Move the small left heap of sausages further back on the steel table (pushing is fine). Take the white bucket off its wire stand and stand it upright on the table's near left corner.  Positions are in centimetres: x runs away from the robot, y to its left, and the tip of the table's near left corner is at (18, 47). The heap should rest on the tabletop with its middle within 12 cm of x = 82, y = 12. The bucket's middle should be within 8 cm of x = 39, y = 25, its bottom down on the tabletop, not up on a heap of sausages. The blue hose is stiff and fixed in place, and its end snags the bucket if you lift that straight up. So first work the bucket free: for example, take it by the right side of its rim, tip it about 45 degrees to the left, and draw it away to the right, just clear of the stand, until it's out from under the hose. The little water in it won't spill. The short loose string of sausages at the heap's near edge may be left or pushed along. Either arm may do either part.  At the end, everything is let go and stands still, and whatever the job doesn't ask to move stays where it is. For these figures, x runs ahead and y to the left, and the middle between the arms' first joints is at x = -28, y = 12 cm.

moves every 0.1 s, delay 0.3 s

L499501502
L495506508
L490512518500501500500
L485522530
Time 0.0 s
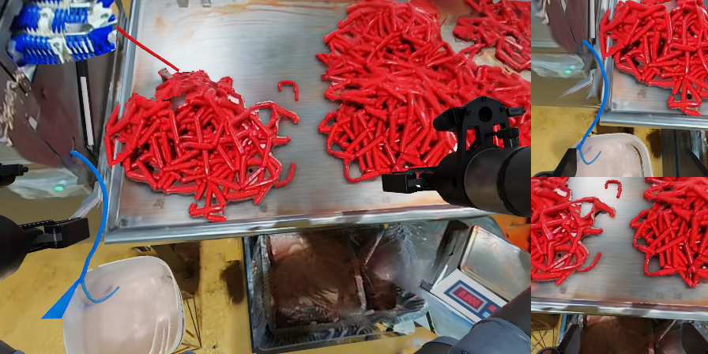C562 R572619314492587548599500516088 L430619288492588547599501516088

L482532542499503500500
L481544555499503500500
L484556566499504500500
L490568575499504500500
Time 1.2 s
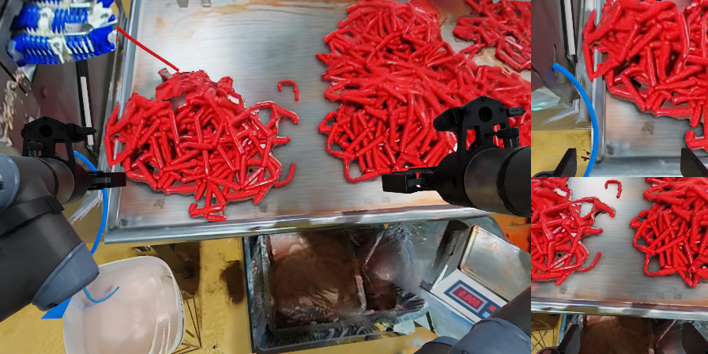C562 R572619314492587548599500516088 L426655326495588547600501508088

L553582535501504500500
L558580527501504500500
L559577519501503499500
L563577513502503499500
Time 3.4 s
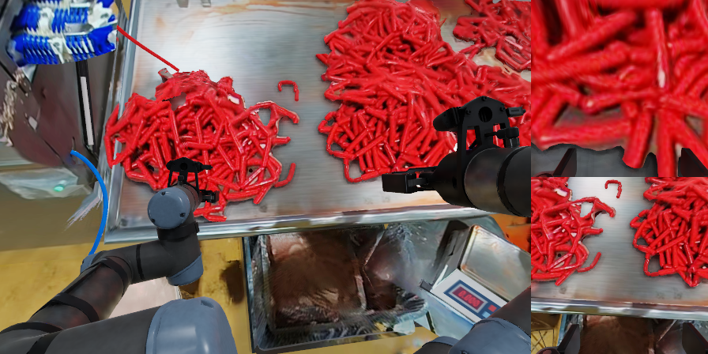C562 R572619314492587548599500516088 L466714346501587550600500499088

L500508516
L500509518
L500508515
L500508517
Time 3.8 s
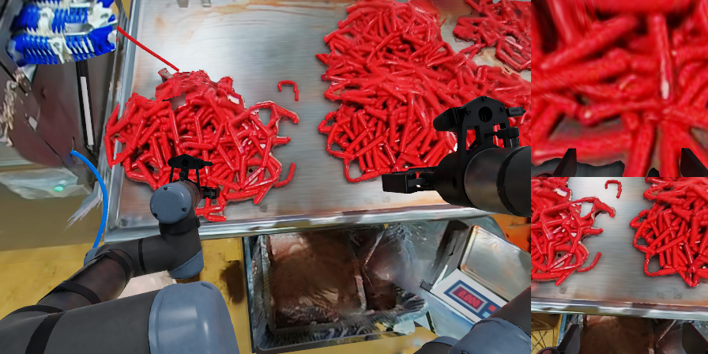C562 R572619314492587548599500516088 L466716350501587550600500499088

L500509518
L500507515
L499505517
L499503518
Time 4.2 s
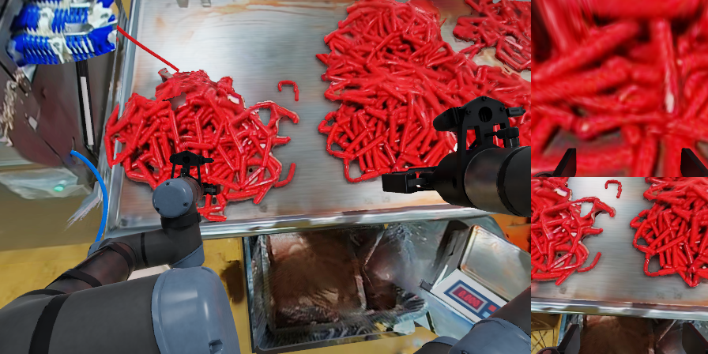C562 R572619314492587548599500516088 L466718354501587550600500499088

L500502520
L500502521
L500502522
L500500500
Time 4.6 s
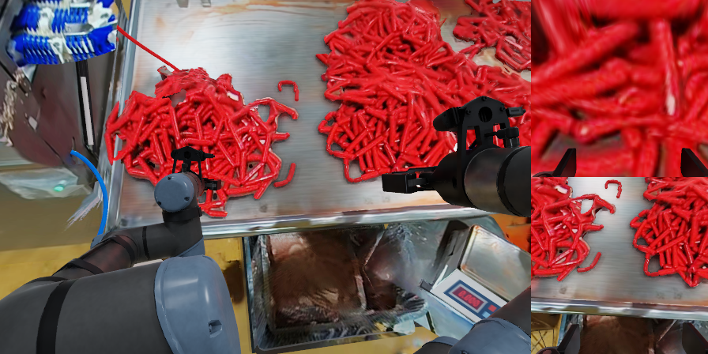C562 R572619314492587548599500516088 L466718358501586551600500499088

hold
L500501491
L500501490
L499501491
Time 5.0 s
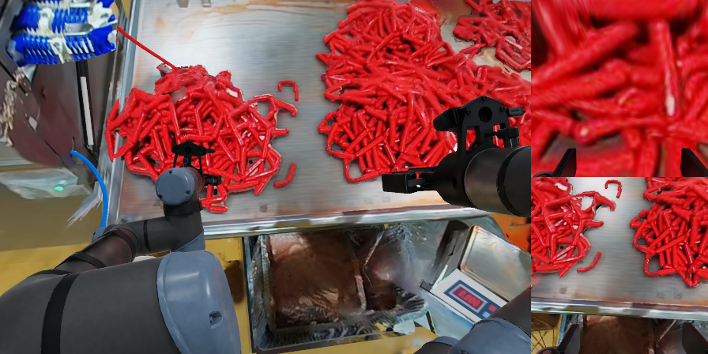C562 R572619314492587548599500516088 L466718361501586551600500499088

L499500494
L499500497
hold
hold
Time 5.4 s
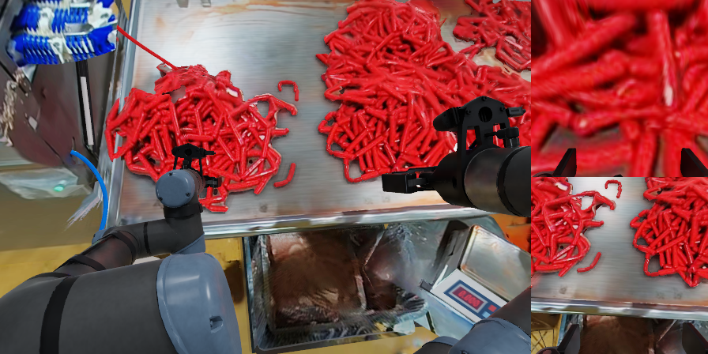C562 R572619314492587548599500516088 L467719359501587550600500499088

hold
L499499506
L499498511
L499498517
L500498521
L500499523
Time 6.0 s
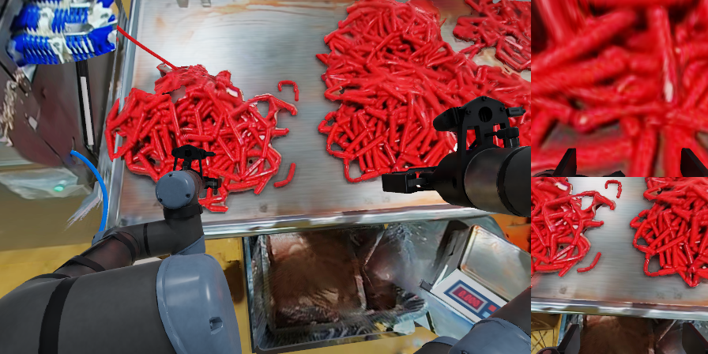C562 R572619314492587548599500516088 L467719359501587550600500499088

L500499524
L500499524
L501499524
L501499524
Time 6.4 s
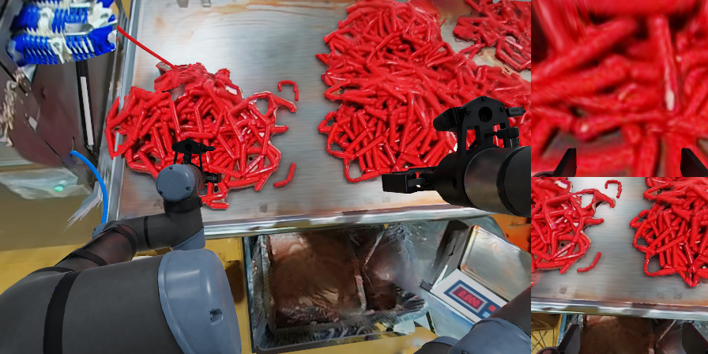C562 R572619314492587548599500516088 L466718363501587550600500499088

L501499524
L501499525
L501499525
L501499525
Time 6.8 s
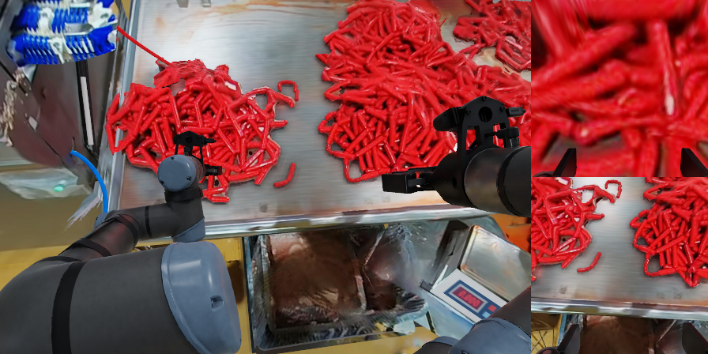C562 R572619314492587548599500516088 L466718369501587550600500499088

L501499524
L501499524
L501500524
L501500524
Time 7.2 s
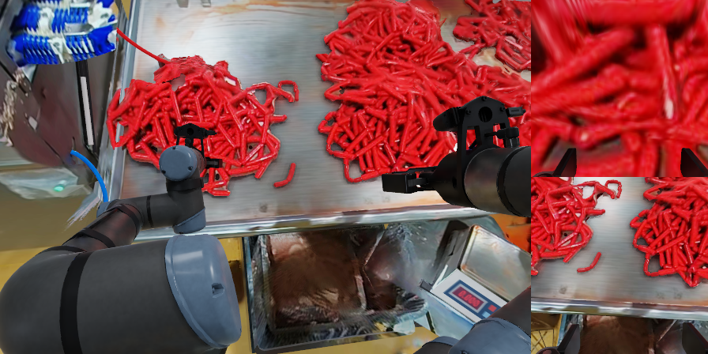C562 R572619314492587548599500516088 L466717374501587550600500499088

L501500524
L501500524
L501500524
L501500524
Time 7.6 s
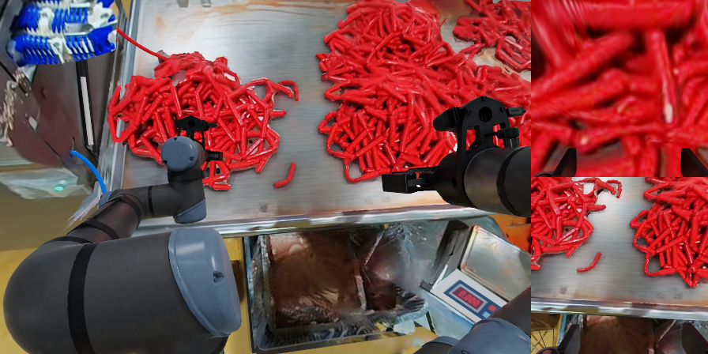C562 R572619314492587548599500516088 L466717380501587550600500499088

L501499524
L501500524
L501499524
L501500524
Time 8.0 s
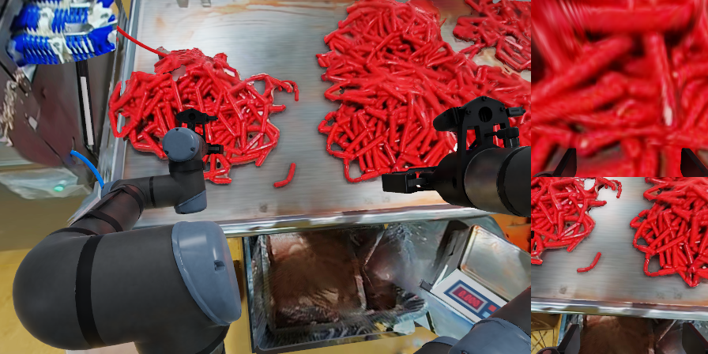C562 R572619314492587548599500516088 L466717386501586550600500499088

L501500524
L501500524
L501500524
L501500524
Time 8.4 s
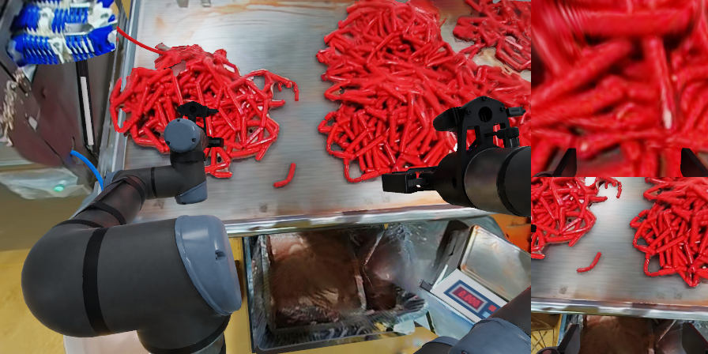C562 R572619314492587548599500516088 L467716392501586550600500499088

L501500524
L501500524
L501500524
L501500524
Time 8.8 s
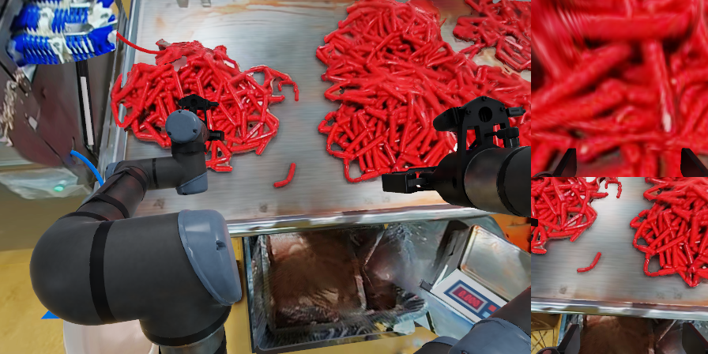C562 R572619314492587548599500516088 L467716397501586550600500499088

L501500524
L501501524
L501501524
L501501524
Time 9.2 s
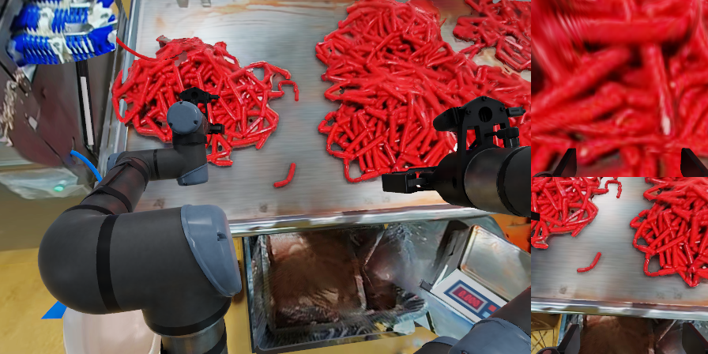C562 R572619314492587548599500516088 L467715403501586550600500499088

L501501524
L501501524
L502501523
L502501523
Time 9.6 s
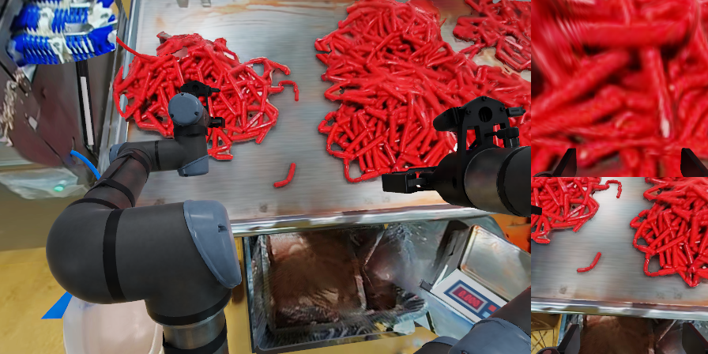C562 R572619314492587548599500516088 L467715409501586550600500499088

L502501523
L501501523
L501501524
L501501524
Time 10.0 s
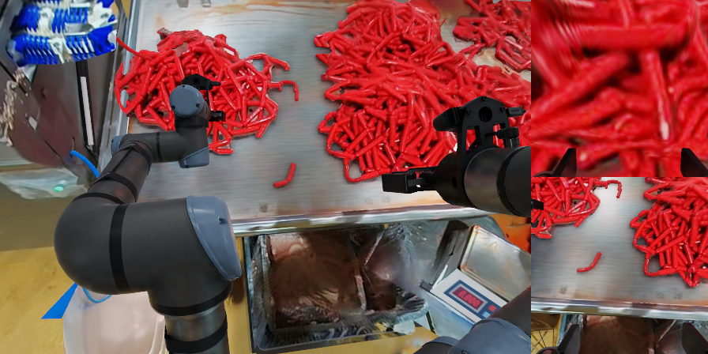C562 R572619314492587548599500516088 L467715415501586550600500499088

L501501524
L501501523
L502501522
L502501517
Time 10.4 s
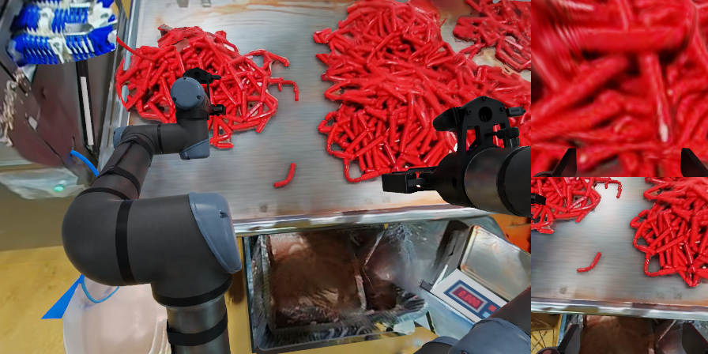C562 R572619314492587548599500516088 L467715420501586550600500499088

L502501516
L501501515
L501501515
L501501515
